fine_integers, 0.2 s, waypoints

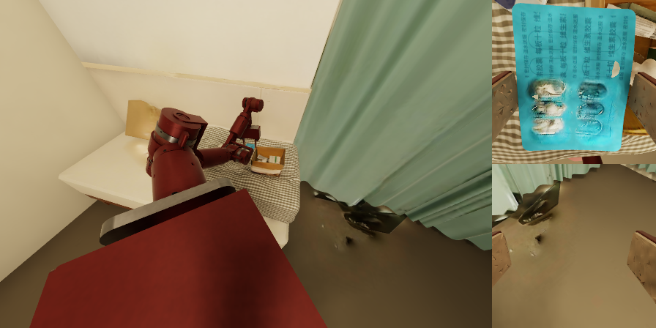R 604 -391 155, 80 3 -60, 3 -100 0, 74. L 405 705 193, 8 -9 -99, 73 -67 12, 70. Base. Head 63 45. Camera 39 67 794, 32 60 -73, 89 -45 2
60353,-39110,15544,-27986,-432,-13925,7400,40530,70491,19284,27734,12140,577,7021,0,0,0,10999,7838

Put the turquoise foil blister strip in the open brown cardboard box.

60354,-39111,15541,-27988,-422,-13934,7400,44630,68564,17265,27311,13756,407,2956,0,0,11,10998,7837
